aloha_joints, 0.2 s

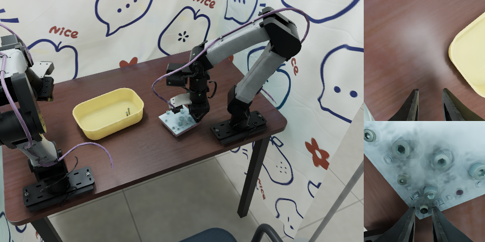R joints 59 66 33 -57 0 -15, 76 -183 50, -1 -1 -100, 96 -28 0, 17. L joints 0 66 53 -56 11 25, 252 276 164, 37 -20 -91, -47 -88 0, 24. Camera -623 190 828, 64 -29 -71, -41 -91 0
[-0.002, 1.144, 0.930, -0.973, 0.198, 0.445, 0.26, 1.032, 1.153, 0.568, -0.993, -0.002, -0.254, 0.19]

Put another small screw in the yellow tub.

[-0.002, 1.144, 0.930, -0.973, 0.198, 0.445, 0.27, 1.031, 1.164, 0.568, -0.985, -0.001, -0.250, 0.18]
